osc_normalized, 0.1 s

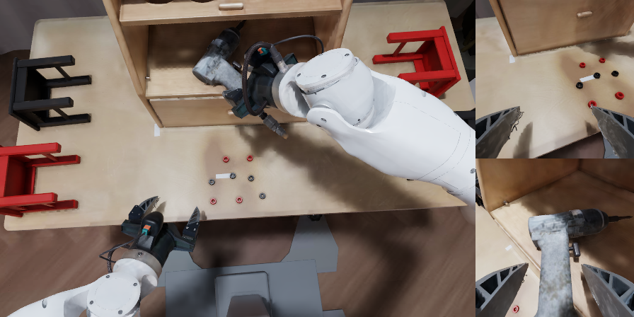R 520 -19 202, 52 50 -69, 69 -73 0, 67. L 301 138 68, 72 -26 -65, -35 -94 0, 88. Camera 191 2 771, 29 -1 -96, -8 -100 -1

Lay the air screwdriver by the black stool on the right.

[0.014, 0.010, -0.019, 0.000, 0.000, 0.000, -0.51, 0.000, 0.000, 0.000, 0.000, 0.000, 0.000, -1.00]
